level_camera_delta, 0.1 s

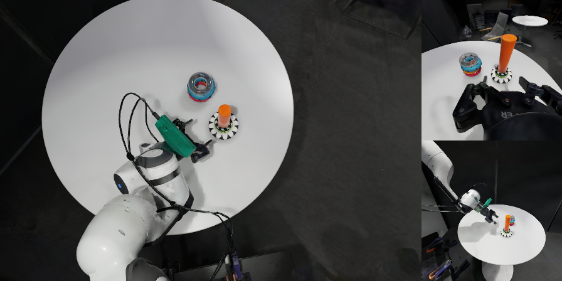R -40 1172 293, 59 56 57, 68 3 -73, 88. Camera 1294, -1 98 22, 100 1 0

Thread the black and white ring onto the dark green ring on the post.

R495473478497503499501
